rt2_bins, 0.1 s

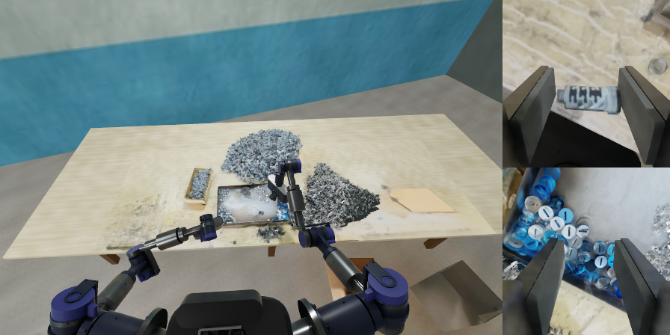R 634 -230 119, 1 0 -100, 85 53 1, 28. L 479 164 72, 23 12 -97, 44 -90 -1, 37. Camera -100 -60 1252, 67 -2 -75, -6 -100 -2

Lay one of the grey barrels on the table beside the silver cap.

0 128 128 128 128 128 128 177 128 128 125 128 128 128 159
